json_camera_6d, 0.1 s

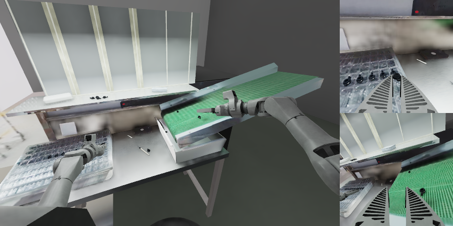R 193 -12 836, -68 5 74, 74 1 68, 44. L -448 216 916, -12 4 99, 99 -7 13, 19. Base. Camera 695, -1 -89 -45
{"right": {"position": [0.193, -0.012, 0.836], "rotation": [-0.023, -0.999, 0.047, 0.737, 0.014, 0.676], "gripper": 0.044}, "left": {"position": [-0.448, 0.216, 0.916], "rotation": [-0.077, -0.997, 0.030, 0.989, -0.073, 0.126], "gripper": 0.019}, "base": [0.000, 0.000, 0.000]}

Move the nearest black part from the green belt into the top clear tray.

{"right": {"position": [0.193, -0.012, 0.837], "rotation": [-0.023, -0.999, 0.047, 0.737, 0.014, 0.675], "gripper": 0.045}, "left": {"position": [-0.447, 0.222, 0.924], "rotation": [-0.070, -0.997, 0.011, 0.989, -0.068, 0.128], "gripper": 0.015}, "base": [0.000, 0.000, 0.000]}
